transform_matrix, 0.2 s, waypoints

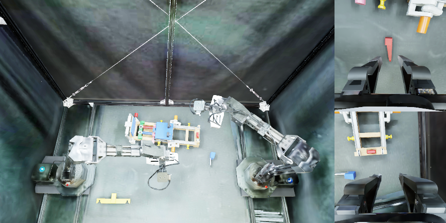R 254 -211 214, 16 14 -98, 98 -14 14, 31. L 69 21 70, 4 -1 -100, 6 -100 2, 30. Camera -215 28 1236, 44 -2 -90, 1 -100 3
right matrix: 0.115 0.980 0.161 0.254 0.981 -0.138 0.139 -0.211 0.159 0.142 -0.977 0.214; gripper: 0.031
left matrix: 0.997 0.064 0.038 0.069 0.064 -0.998 -0.013 0.021 0.037 0.016 -0.999 0.070; gripper: 0.030

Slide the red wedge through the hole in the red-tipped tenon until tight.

left matrix: 0.998 0.047 0.040 0.066 0.048 -0.999 -0.004 0.022 0.040 0.006 -0.999 0.057; gripper: 0.031
